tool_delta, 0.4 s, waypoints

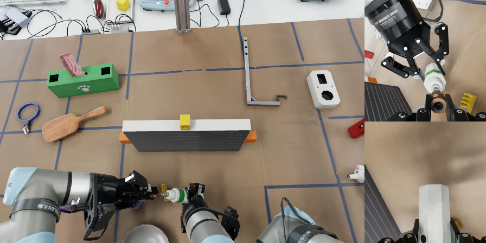R -29 734 80, -24 86 46, -30 38 -87, 39. L -123 662 82, 77 64 1, -54 66 -52, 21. Camera 813, -5 91 41, 100 6 0

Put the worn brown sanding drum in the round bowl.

R500500500500500500461 L500500490500500500479
